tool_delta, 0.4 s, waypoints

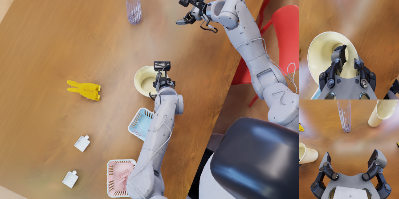R 141 1144 623, -71 61 35, 44 0 90, 121. L 62 1249 346, -6 76 64, 100 3 5, 15. Camera 1368, 0 98 19, 100 0 0

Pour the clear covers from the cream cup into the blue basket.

R500500500 L500499500501501500550
